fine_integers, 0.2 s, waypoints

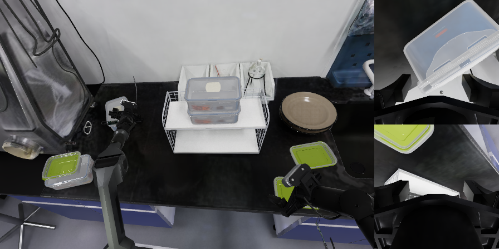R 246 -187 161, 42 48 -77, -72 69 3, 86. L 638 514 60, 74 43 -51, -13 84 52, 85. Camera 3 5 813, 59 18 -79, 12 -98 -13
24610,-18702,16134,-9656,22954,3920,8580,63787,51448,5986,1356,21818,6911,8538

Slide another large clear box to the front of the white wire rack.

24601,-18697,16133,-9656,22955,3926,8580,61523,50641,5367,997,22542,6910,8575
